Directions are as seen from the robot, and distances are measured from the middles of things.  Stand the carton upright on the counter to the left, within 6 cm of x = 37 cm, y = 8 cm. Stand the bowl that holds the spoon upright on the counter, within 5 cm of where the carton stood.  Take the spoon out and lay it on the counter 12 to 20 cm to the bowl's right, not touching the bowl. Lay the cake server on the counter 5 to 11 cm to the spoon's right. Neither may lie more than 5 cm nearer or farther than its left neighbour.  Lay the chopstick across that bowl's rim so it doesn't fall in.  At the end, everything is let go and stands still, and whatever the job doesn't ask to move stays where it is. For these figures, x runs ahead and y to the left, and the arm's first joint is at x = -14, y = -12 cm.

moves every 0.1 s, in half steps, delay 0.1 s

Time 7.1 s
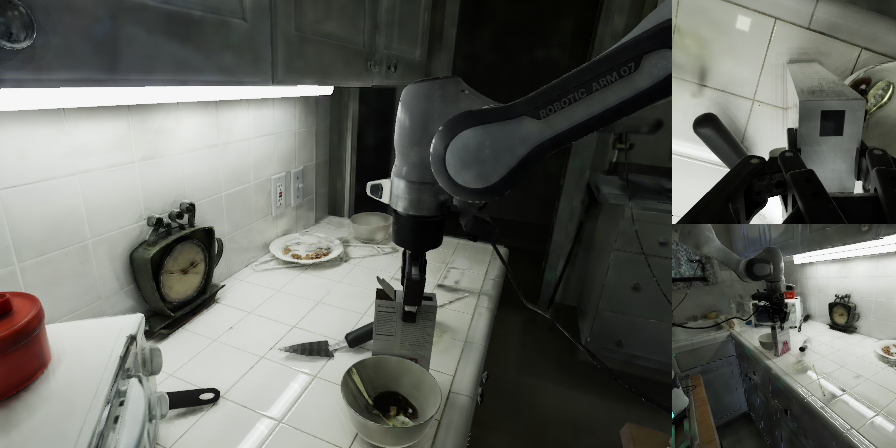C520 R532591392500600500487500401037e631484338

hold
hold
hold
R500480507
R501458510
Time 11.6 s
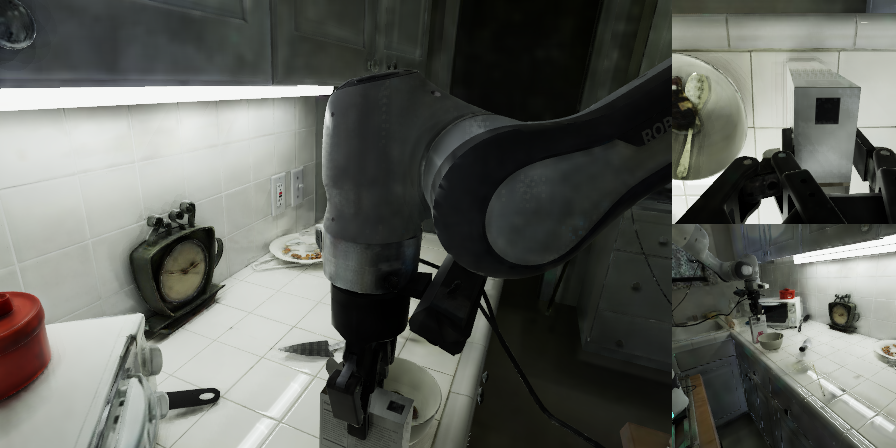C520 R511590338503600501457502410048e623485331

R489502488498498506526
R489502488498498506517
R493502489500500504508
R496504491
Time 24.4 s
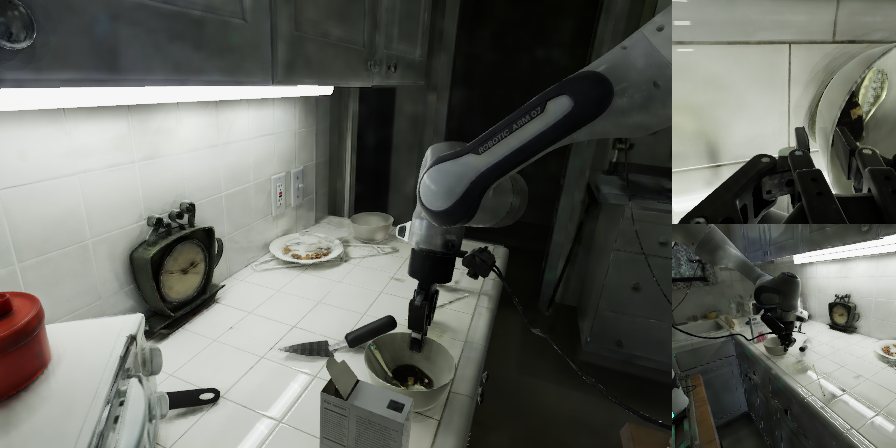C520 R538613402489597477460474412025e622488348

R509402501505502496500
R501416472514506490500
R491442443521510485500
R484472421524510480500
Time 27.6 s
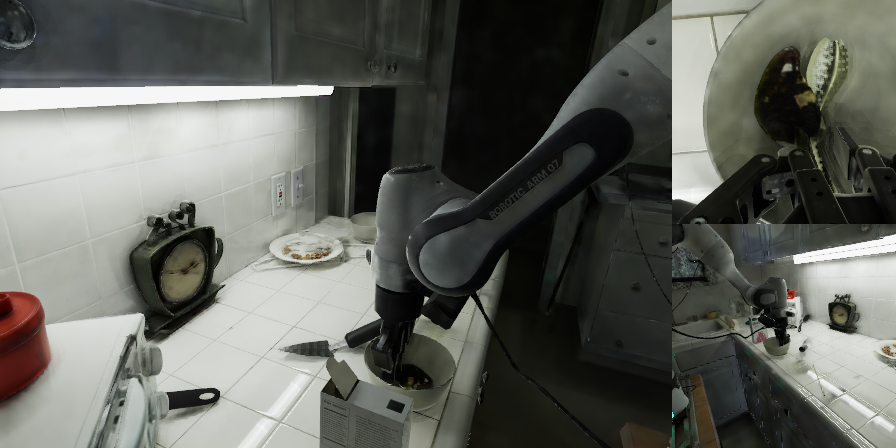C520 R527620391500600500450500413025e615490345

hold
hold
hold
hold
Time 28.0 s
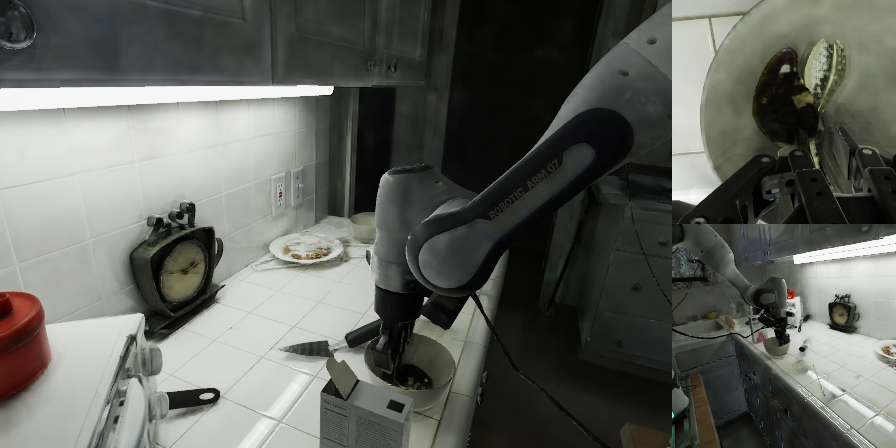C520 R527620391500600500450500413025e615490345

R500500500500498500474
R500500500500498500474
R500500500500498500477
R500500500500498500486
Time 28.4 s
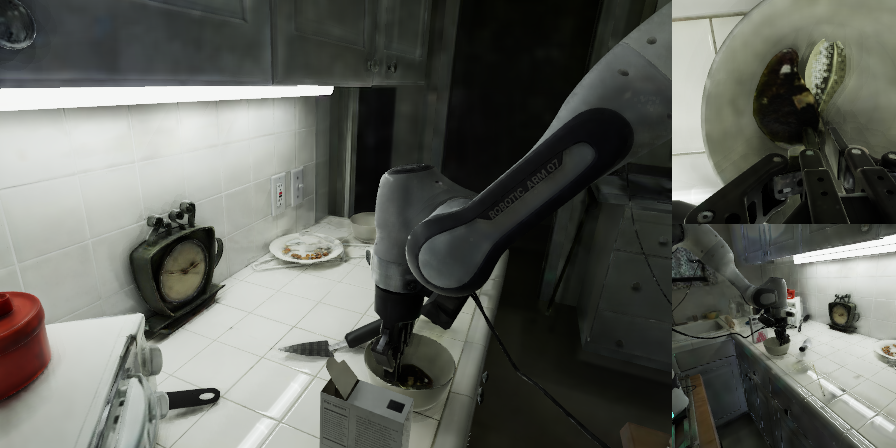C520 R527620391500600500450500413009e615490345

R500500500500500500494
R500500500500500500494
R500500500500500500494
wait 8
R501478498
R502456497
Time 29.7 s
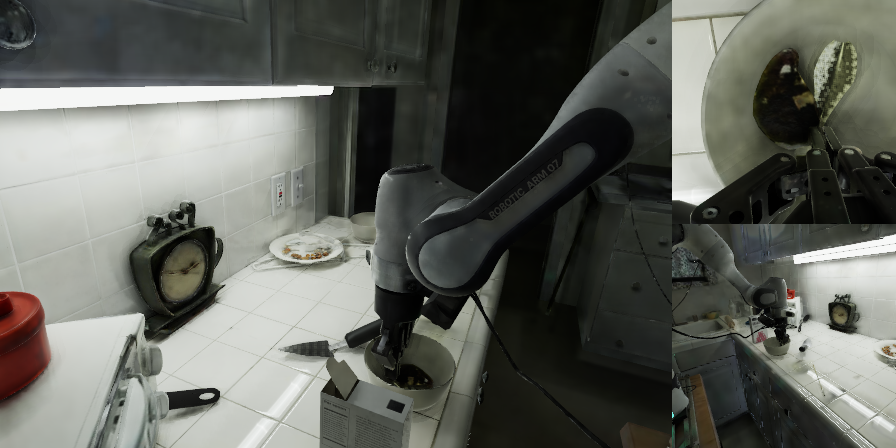C520 R527620391501600500450500413005e615490345

R506414494
R510380492
R530368519501498503495
R548372547501496503495
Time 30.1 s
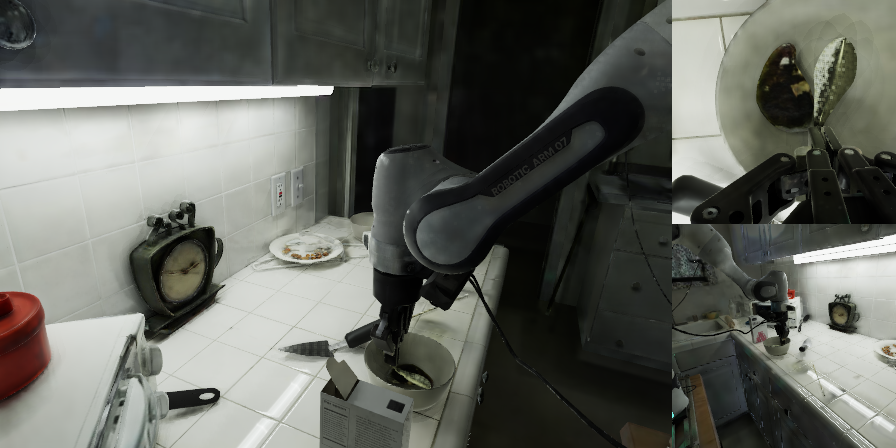C520 R526610392501600500450500413005e618488343

R559412571501494503495
R563452584501492503495
R559484587499492502495
R543498563499492502495
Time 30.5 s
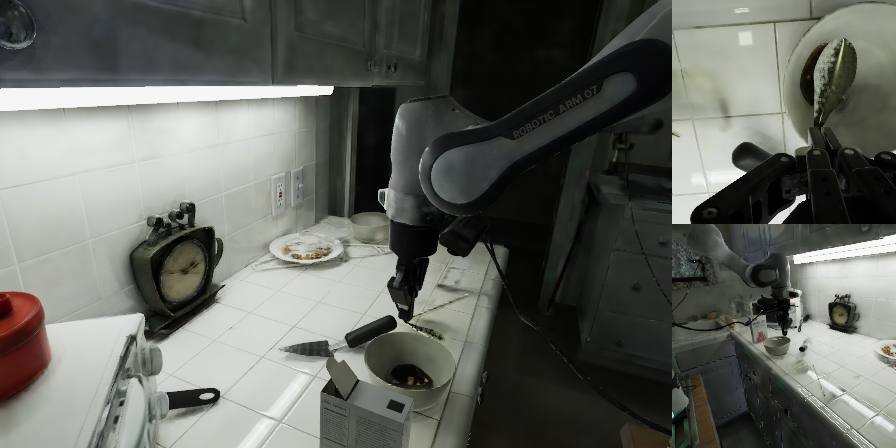C520 R533597402500600501452501413005e626485342

R539500562499492502495
R535500565499492502495
R537500576499492502495
R530502564499494502495
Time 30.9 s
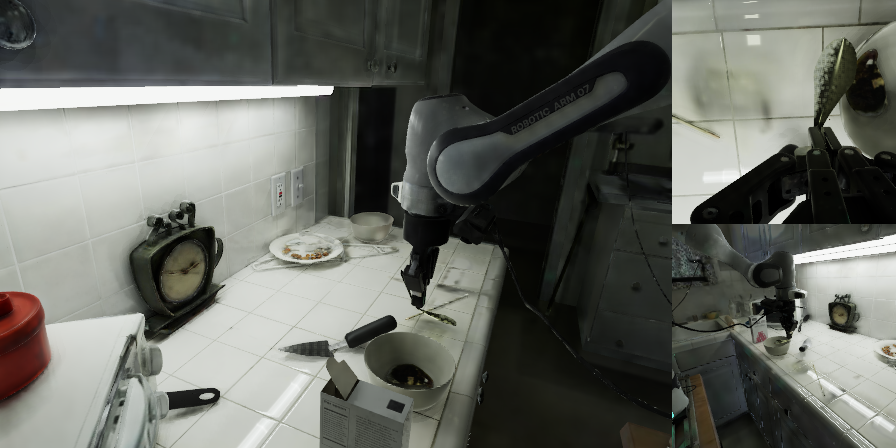C520 R540597412500600501454501411005e627485343

R529516566497494501495
R528530565497492501495
R528540568497492501495
R516562553498494503495
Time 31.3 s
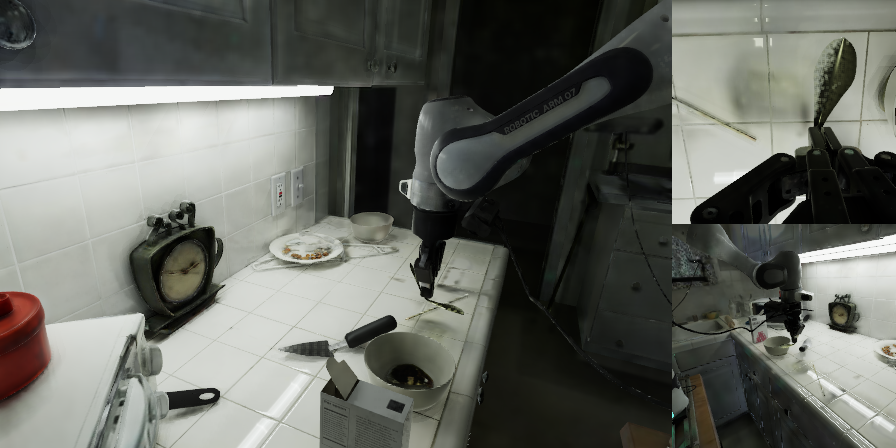C520 R546599422502600501456502410005e626486346

R504576535498496506495
R491576518498498506495
R489572507497498508495
R490560501497500508495
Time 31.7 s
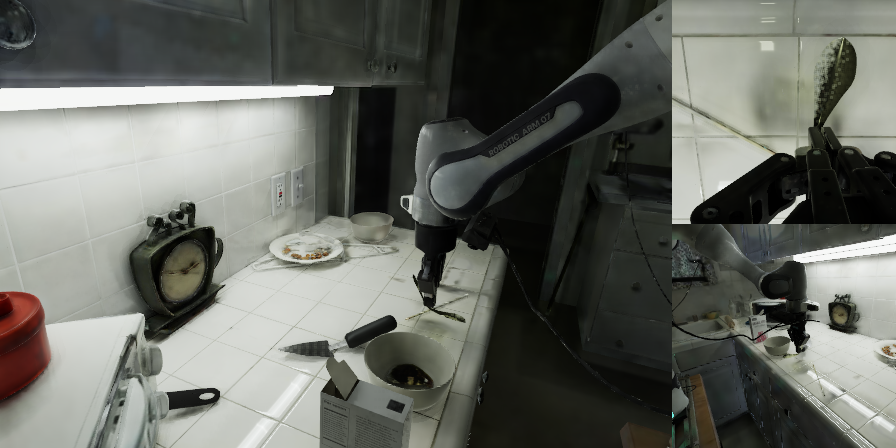C520 R549608428504600501458502409005e622489350

R491548499497500508495
R494538498499500509495
R492530497499500509495
R493526496498500511495
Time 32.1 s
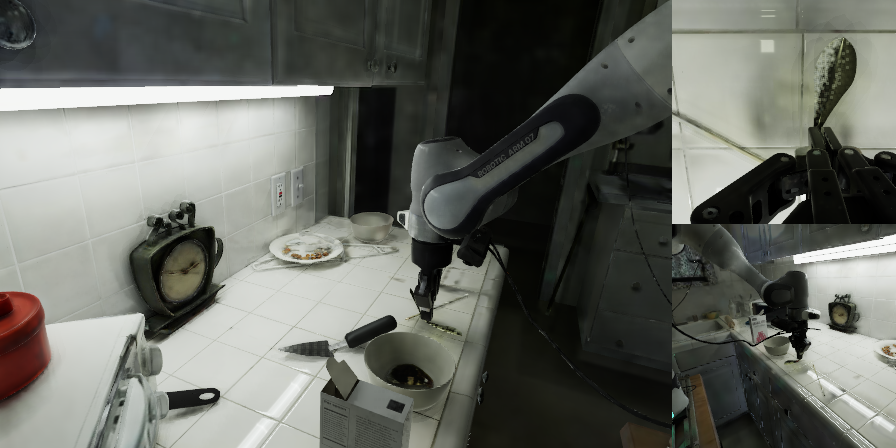C520 R548615428504600501458503409005e618491353

R493524496498500511495
R493522496498500511495
R495522497499500509495
R495522497497500508495
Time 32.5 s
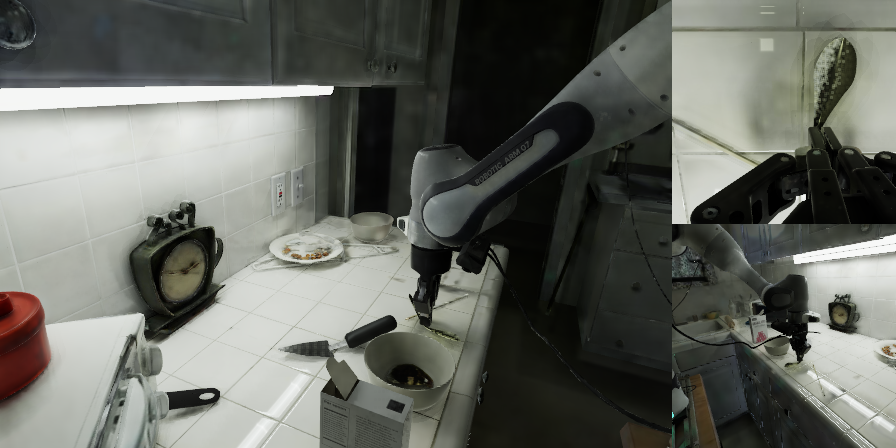C520 R548618428504600501458502409005e617492354

R496516495497500508526
R495512497499500509526
R495506497499500509525
R495504497499500509516
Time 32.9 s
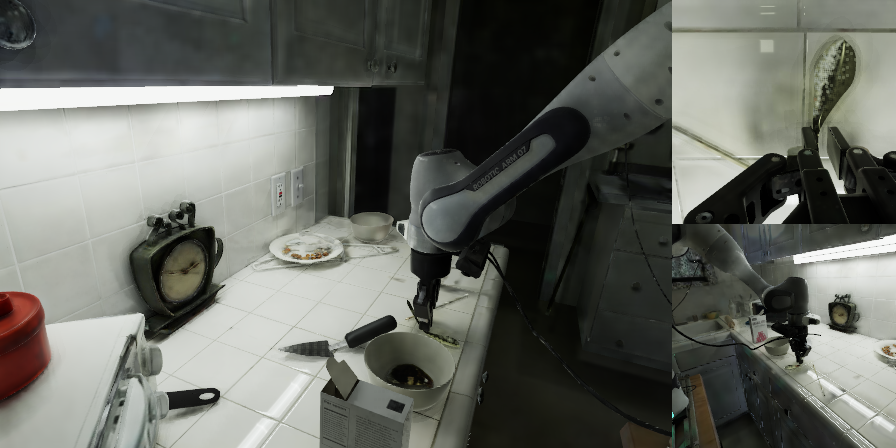C520 R548620428504600501458502409019e616492354

R495504497499500509507
R495504497499500509500
R496504495497500508500
R499502494
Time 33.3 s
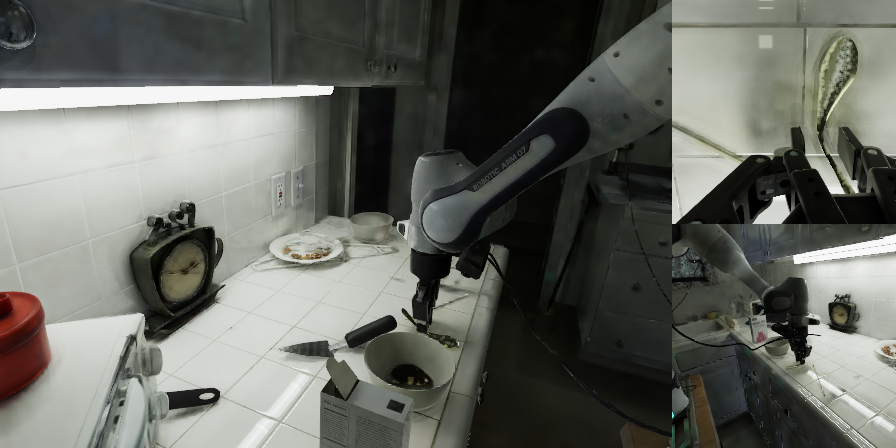C520 R548620428502600501458502409031e616492354

R500500496
R499498497
R499496497
R499496497
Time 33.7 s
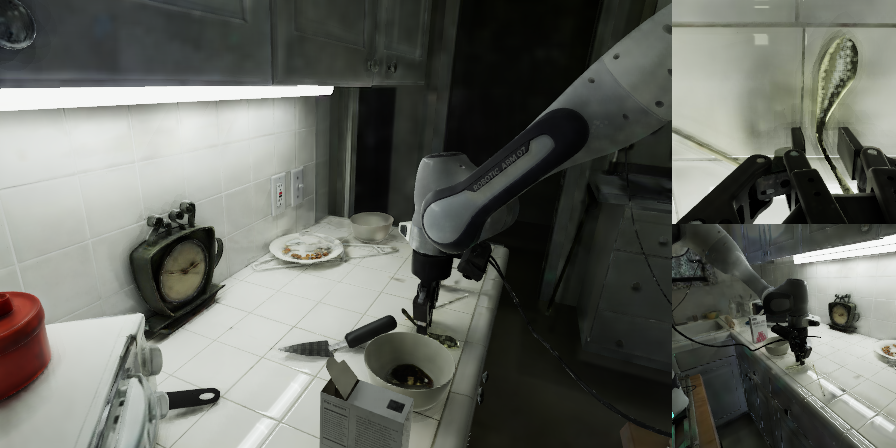C520 R547621428500600500458500409031e616492355

R501496498
R501496498
R503496499
R503496499
R504498498
hold
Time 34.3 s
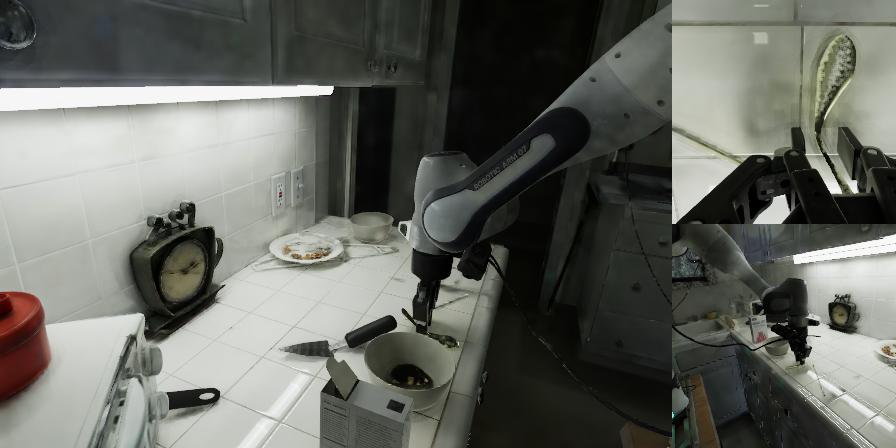C520 R547621428500600500458500409031e616492354

hold
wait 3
R502478501
R503456499
R508414498
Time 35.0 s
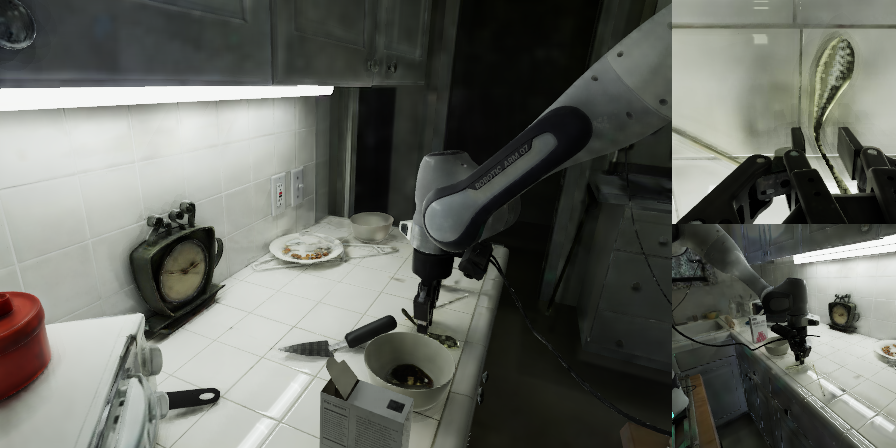C520 R547620427500600500458500409031e618491354

R514382497
R521384516501482498500
R531400534502466497500
R536440551503454495500
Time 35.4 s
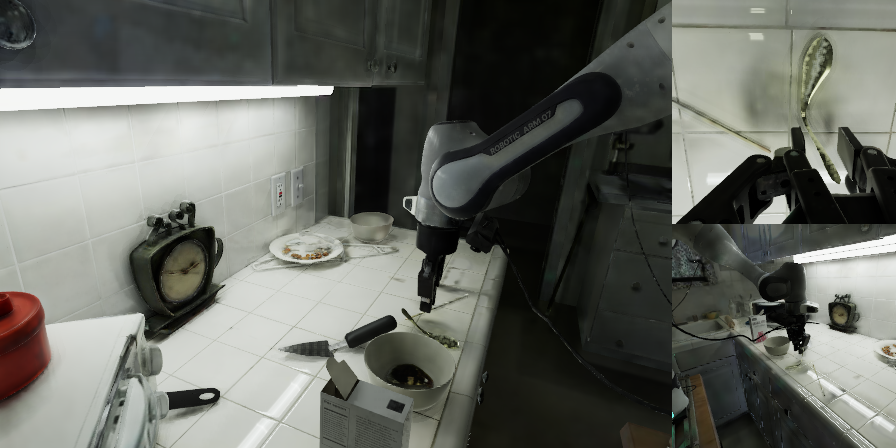C520 R548605427497600499462498408031e623488350

R539474562503448492500
R534498566503446492500
R528508568503444492500
R523514572503444492500
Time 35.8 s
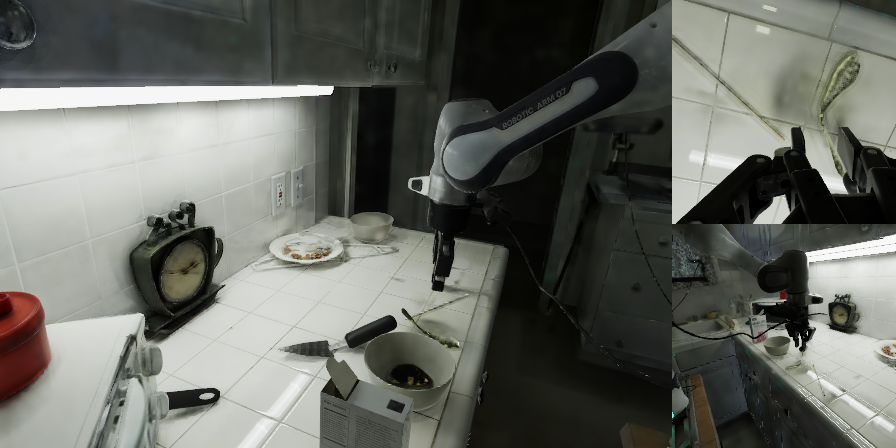C520 R553599433496600499486499401031e627487349

R521516572503444492500
R520522574503444492500
R518524573500444493500
R516534572500444493500
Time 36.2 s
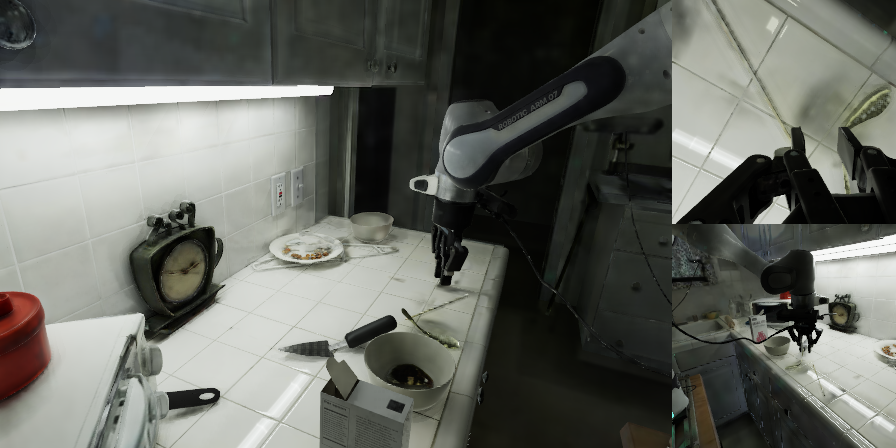C520 R558600441497600500515501401031e626488352

R514542571500444493500
R510554563500448496500
R506564558500450496500
R497562550501462498500
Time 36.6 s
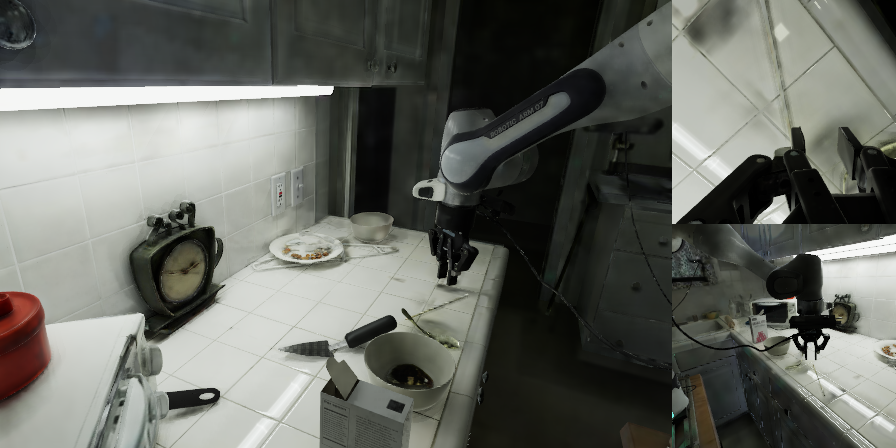C520 R562604448499600500539500408031e624490356

R490558541501470498500
R484540533500482500500
R483524527500490500500
R482514524
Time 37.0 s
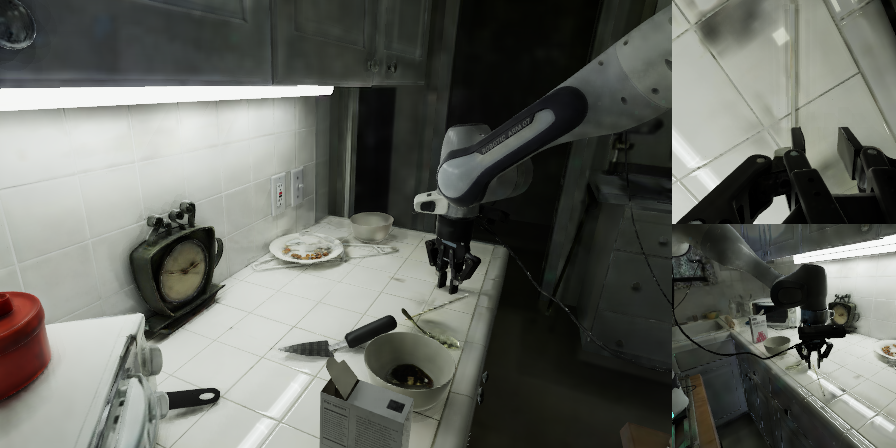C520 R564612451500600499555499416031e621493361

R483508523
R484508518
R485510516
R488512516
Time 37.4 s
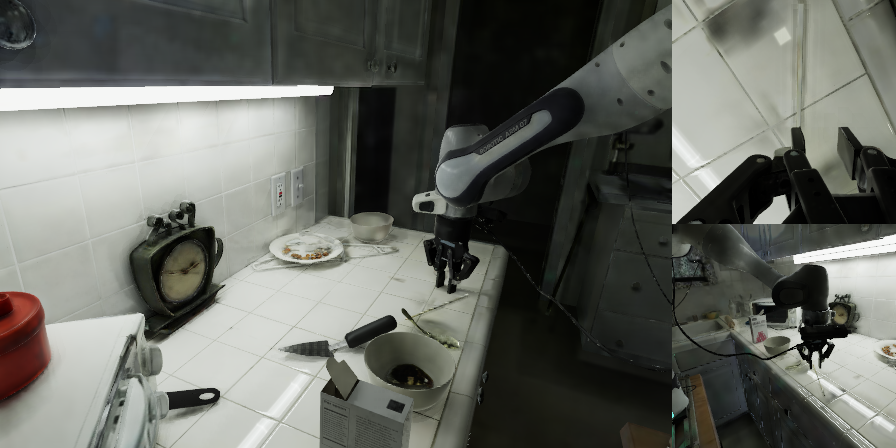C520 R563612453500600500556500417031e620494362

R493510512
R496506507
R498502503
hold
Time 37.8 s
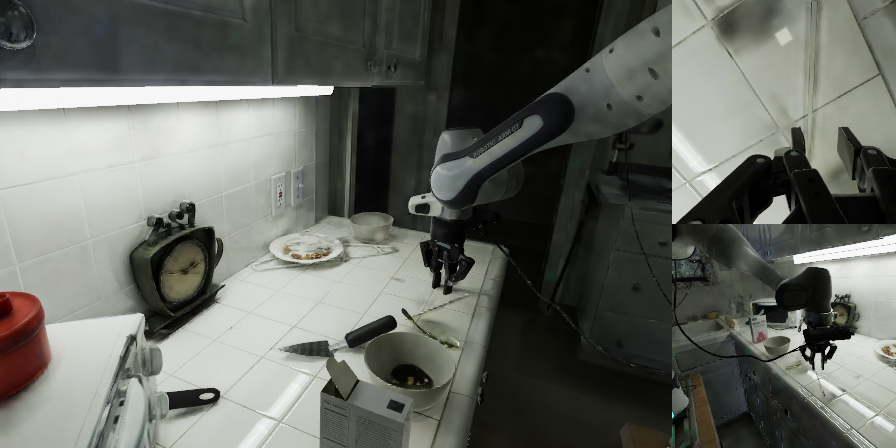C520 R562613454500600500556500417031e619495363

R501496498
R502496497
R502496497
R503496495
R503496495
R503496495
R503496495
R503496495
R503496495
R503498495
R503498495
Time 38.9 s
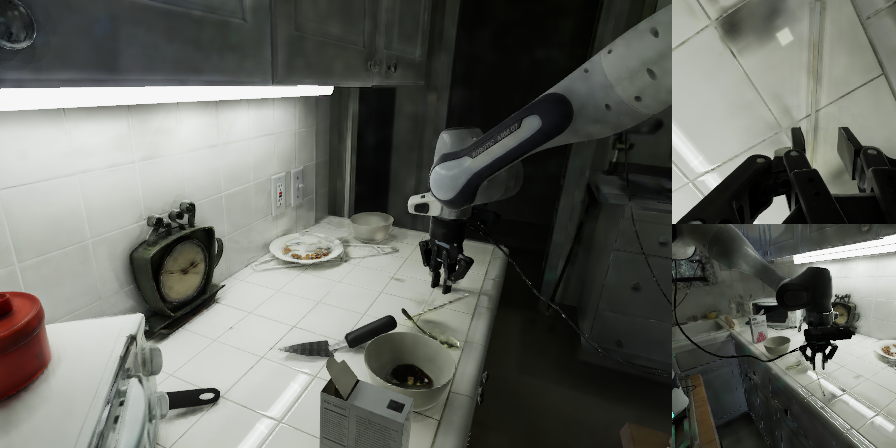C520 R561613455500600500556500417031e618495364

R503500495
R503500495
R503500495
hold
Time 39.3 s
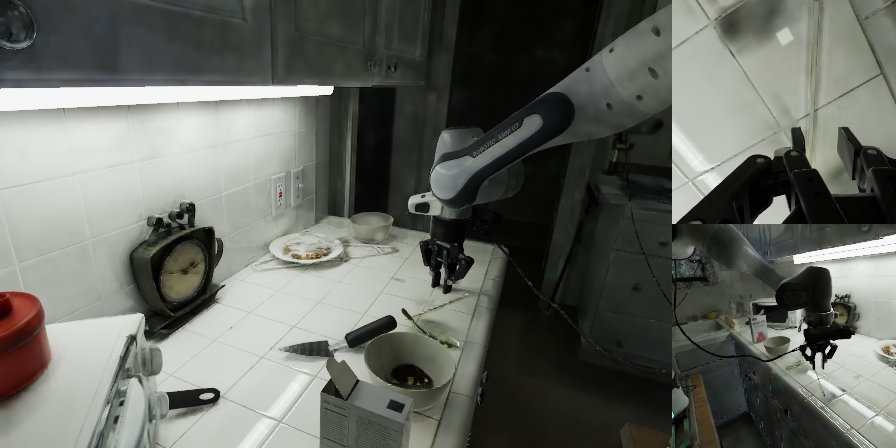C520 R561613454500600500556500417031e619495363

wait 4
R499506502
R497512501
R496516502
R495522504
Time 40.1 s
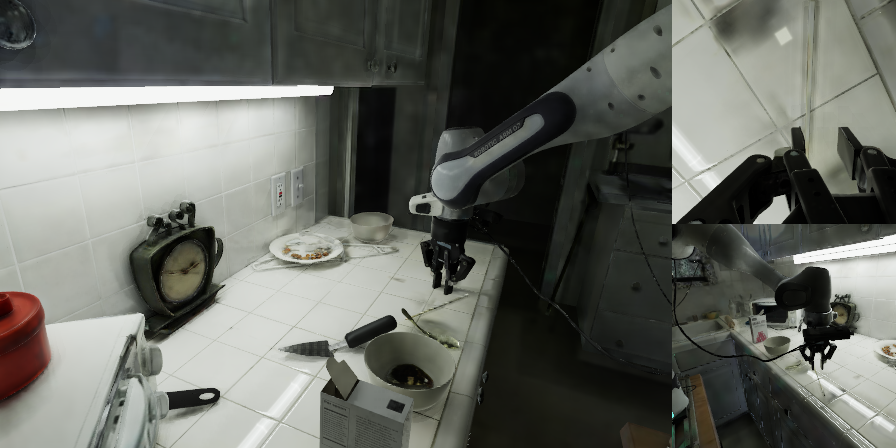C520 R562613454500600499556499417031e619495363

R493524507
R494526510
R491530514
R490532515
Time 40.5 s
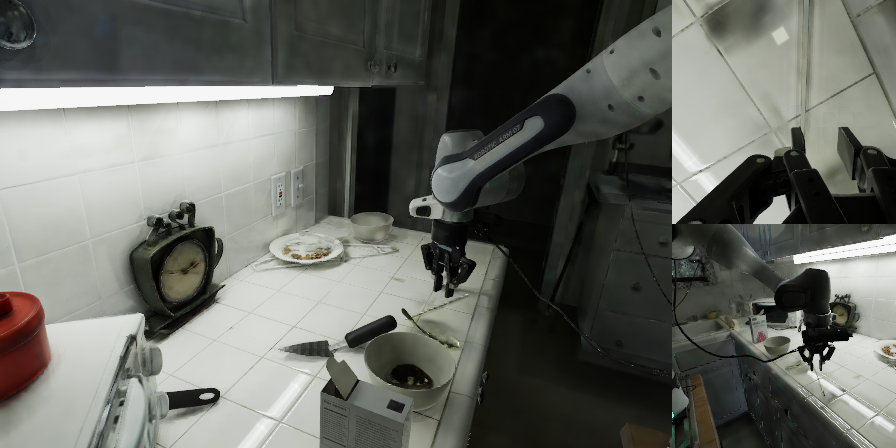C520 R562614453501600499556499417031e619495363

R488534516
R488534516
R488534516
R489532517
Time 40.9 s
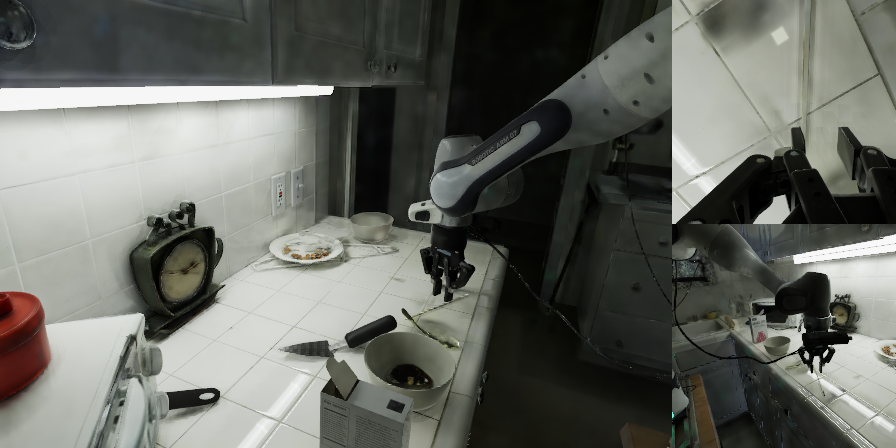C520 R562617453501600498556498417031e618496364

R489532517
R489534517
R490530515
R492530516
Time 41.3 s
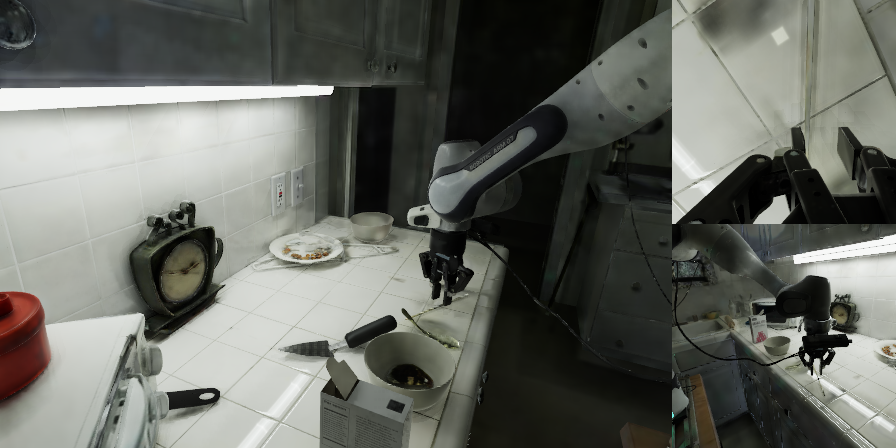C520 R562620453501600499556498417031e617497365

R492530516
R492532516
R490534515
R490534515
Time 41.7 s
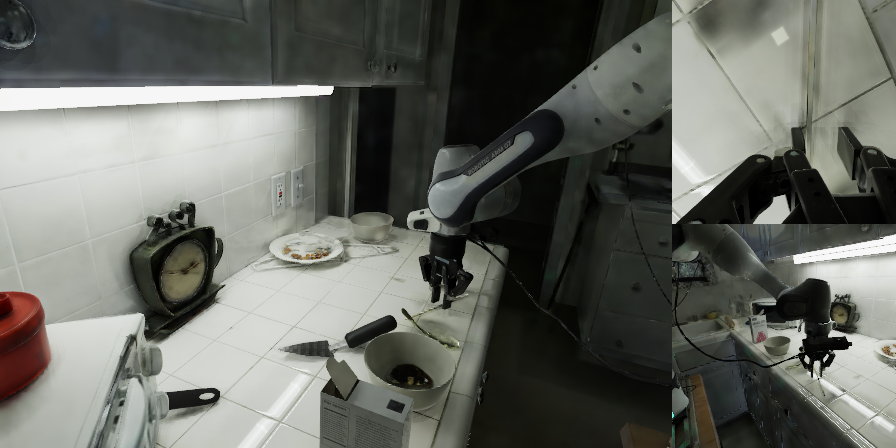C520 R562622453501600499556498417031e616497366

R490534515
R492534516
R492534516
R493538515
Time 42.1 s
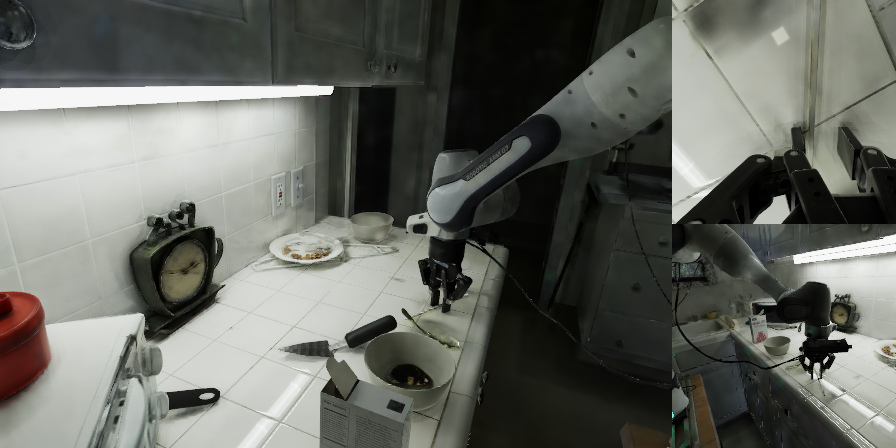C520 R562624453501600499556498417031e616498366

R493542515
R500500500500500500500
hold
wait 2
R500500500500500500469
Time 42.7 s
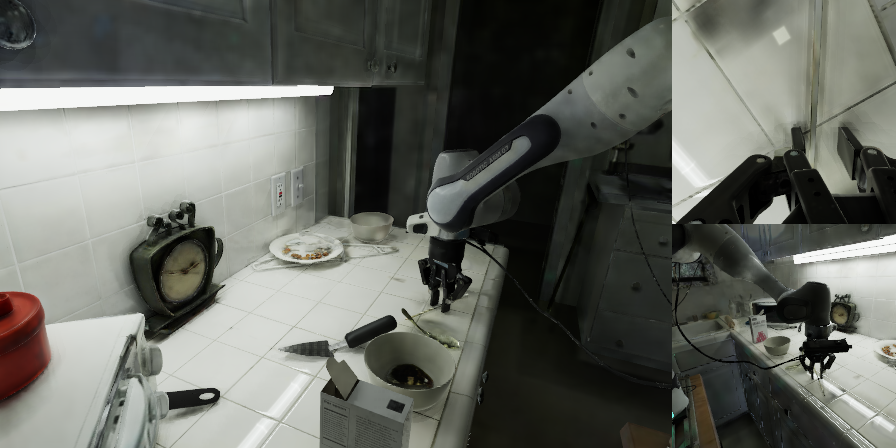C520 R561624453500600499556499417031e616498366

R500500500500500500469
R500500500500500500472
R500502500500500500481
R500502500500500500490
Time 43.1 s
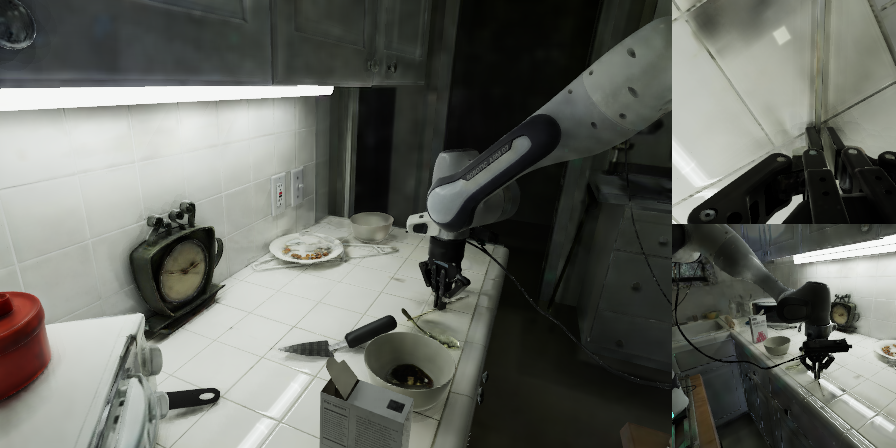C520 R561624453500600499556499417006e616498366

hold
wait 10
R502478501
R503454499
R506412499
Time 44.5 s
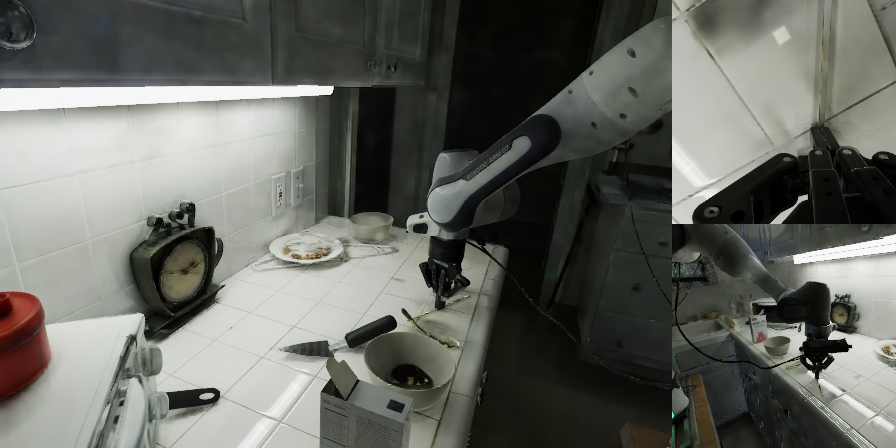C520 R561623453500600499556499417003e616498366

R507374497
R499356476
R491354454
R479398432
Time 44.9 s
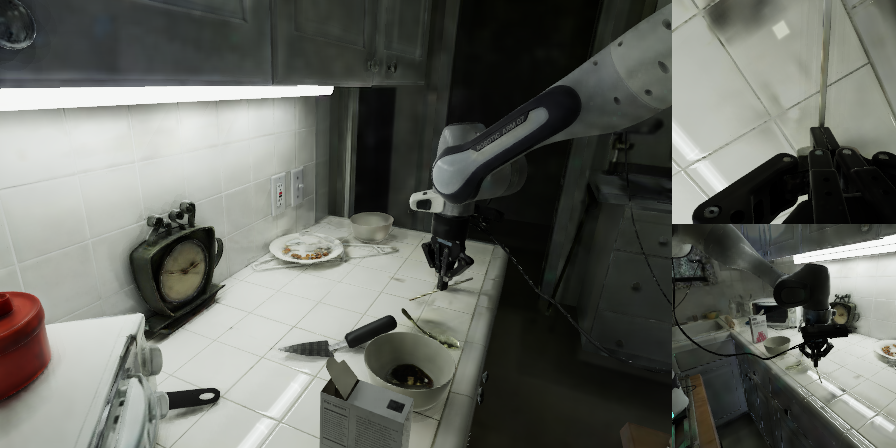C520 R561608451498600498556499417003e621493361

R470444417503502495497
R467482406504502493497
R479502425504502493497
R479504428504502493497
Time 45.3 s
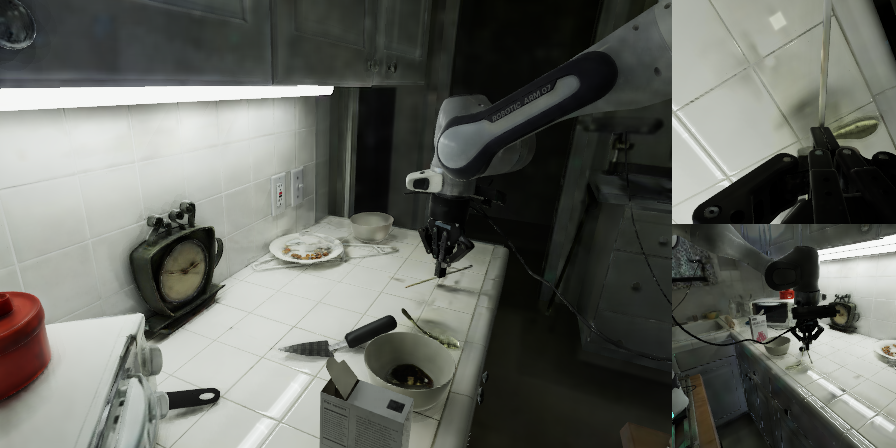C520 R555598439498600497557499418003e625489353

R477500431505504496497
R470496427507504497497
R475494439508504498497
R473494438508504498497
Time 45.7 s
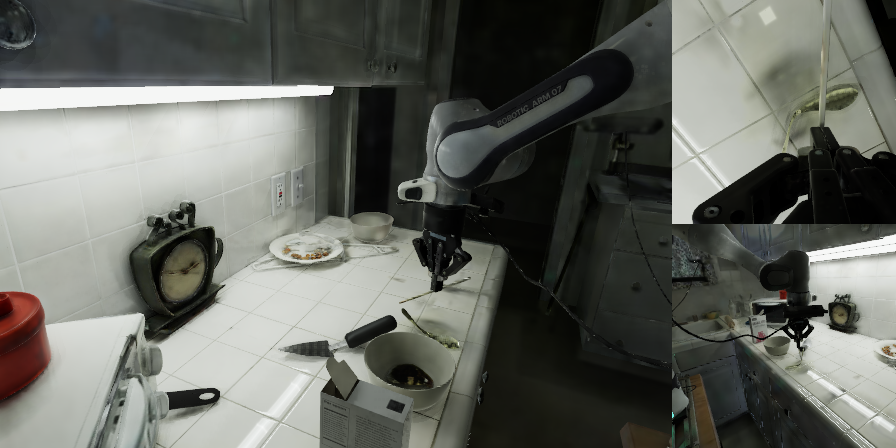C520 R551599427500600495557496418003e626487349

R472494435510504499497
R468496428510502499497
R475496439508502498497
R472494435508502498497
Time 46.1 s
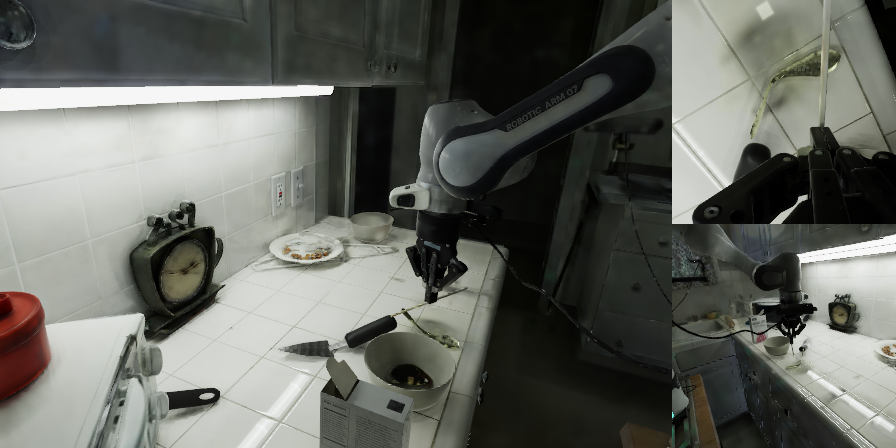C520 R547599418500600496557497418003e628486346

R470494436507504500497
R465494428509504501497
R471496441509504501497
R470496439509504501497
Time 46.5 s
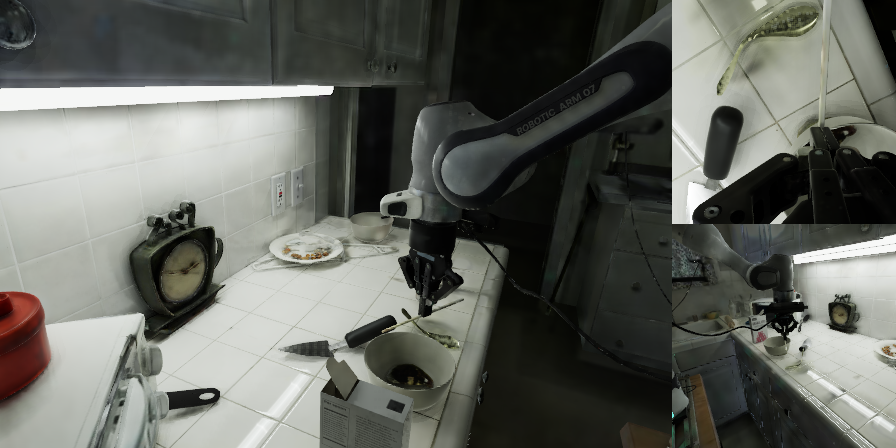C520 R541599405500600496557497418003e629485342

R471496437507504500497
R470496436507504500497
R470494446507502500497
R475506458509502501497
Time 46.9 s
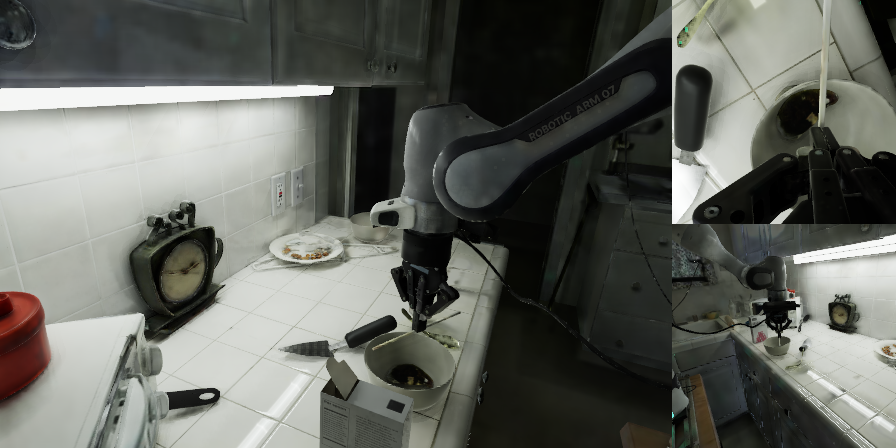C520 R536599394500600496557497418003e629484340

R480514471509504501497
R487520480509504501497
R488520485507504500497
R488516490507504500497
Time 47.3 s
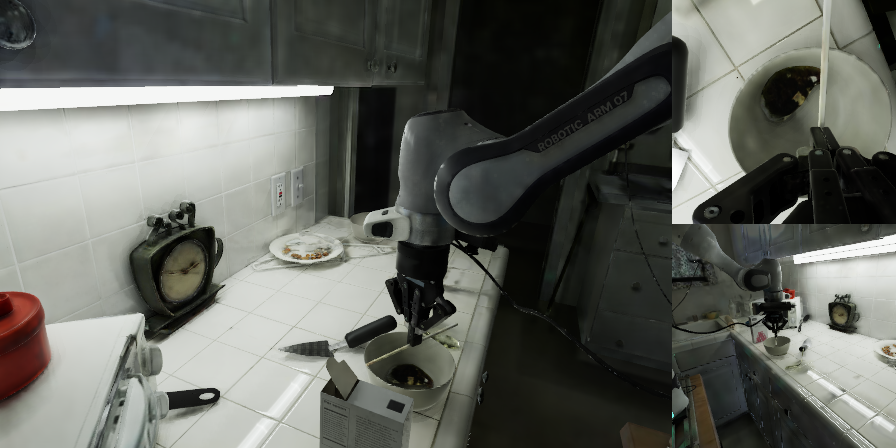C520 R534601387500600497557497418003e629484338

R488516497507502500497
R488518504507502500497
R489522507507502500497
R489524510507504500497
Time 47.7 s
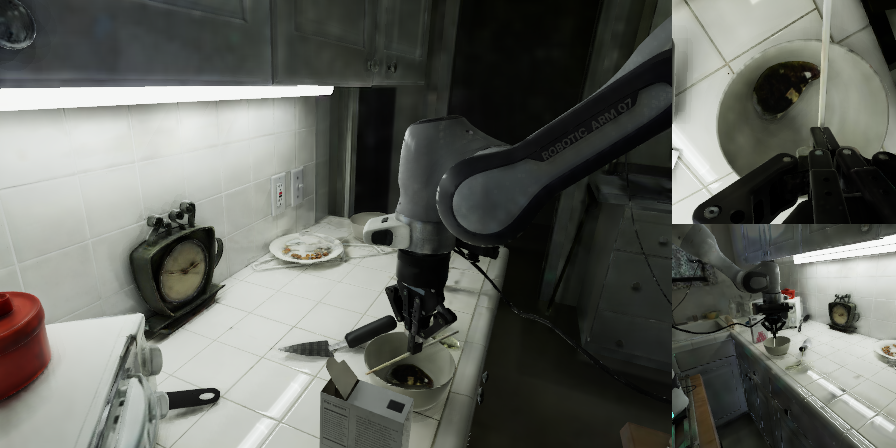C520 R534603385500600497557498418003e629484338

R487526509507504500497
R487520509507502500497
R486514510507502500497
R486508510506502502497
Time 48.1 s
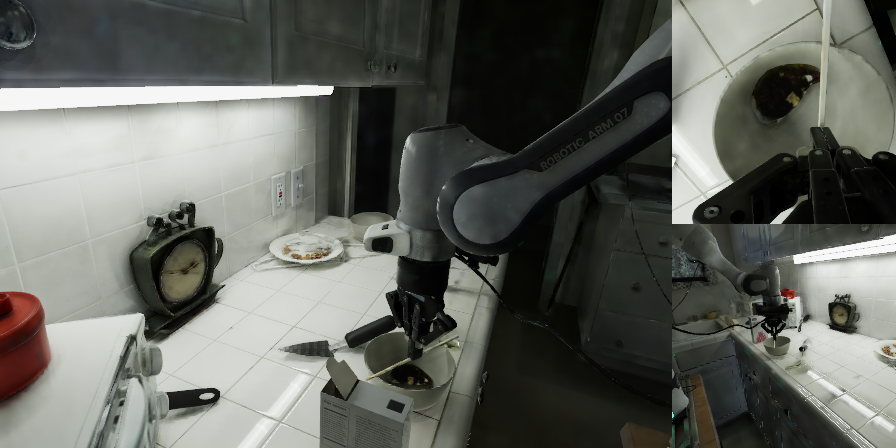C520 R534605385500600498557498418003e628484339

R486506510504502500497
R487506509
R487506509
R487506509
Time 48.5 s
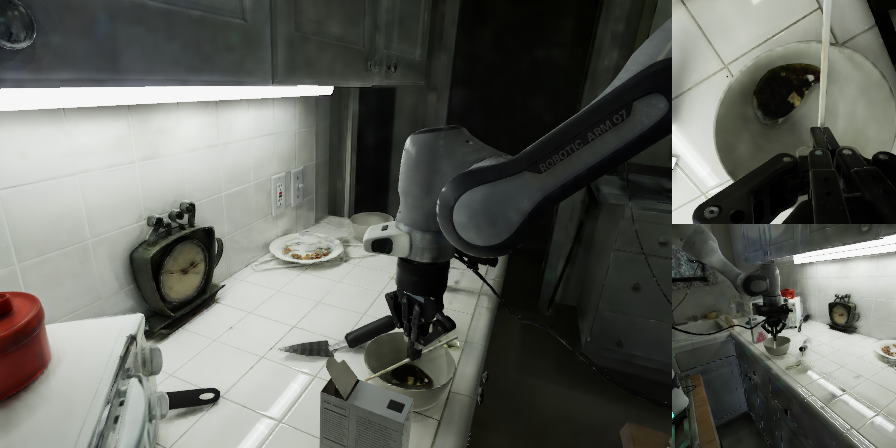C520 R534606386500600498557498418003e628485339

R490504508
R493500507
R496498507
R497498505
